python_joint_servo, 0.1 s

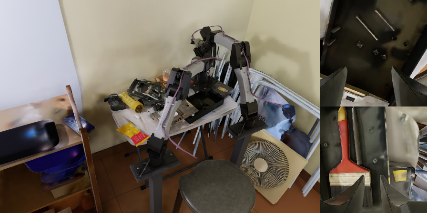R joints -3 125 121 -56 -10 -15, 512 -295 151, 51 15 -85, 26 -96 -1, 21. L joints -59 130 121 -55 -1 -1, 273 -149 104, 24 -37 -90, -84 -54 -1, 59. Camera -639 590 930, 69 -35 -63, -45 -89 0
right.servo_j([-0.054, 2.175, 2.119, -0.982, -0.176, -0.264])
right.gripper.move(0.021)
left.servo_j([-1.023, 2.271, 2.119, -0.962, -0.016, -0.018])
left.gripper.move(0.059)

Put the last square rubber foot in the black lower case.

left.servo_j([-1.026, 2.221, 2.136, -0.959, 0.002, -0.002])
left.gripper.move(0.060)
